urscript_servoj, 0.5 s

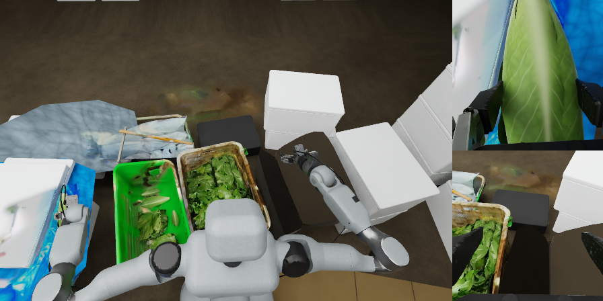R joints -92 6 58 118 89 -33 10, 546 -333 650, 79 21 -57, 27 -96 2, 100. L joints 156 -17 -102 -92 -78 41 -22, 292 809 494, 25 60 -76, 32 -79 -52, 66. Camera -145 38 1762, 53 -4 -85, -4 -100 2
servoj([-1.5987, 0.1096, 1.0147, 2.0568, 1.5535, -0.5774, 0.1815]) # right
rq_move(0) # right
servoj([2.7187, -0.3052, -1.7718, -1.6128, -1.3673, 0.7162, -0.3803]) # left
rq_move(86) # left

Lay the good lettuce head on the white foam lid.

servoj([2.7325, -0.2227, -1.7258, -1.1436, -1.1256, 0.5193, 0.0551]) # left
rq_move(99) # left
